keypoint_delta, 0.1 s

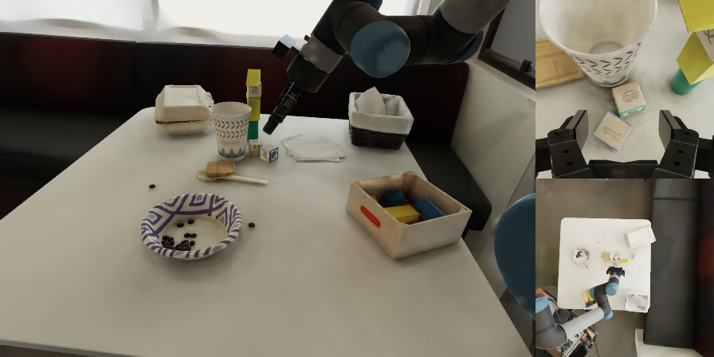R 20 268 674, -50 86 10, 20 0 98, 56. Camera 355, 2 52 85, 100 -3 0

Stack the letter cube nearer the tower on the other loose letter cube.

R491512504500500495501500504
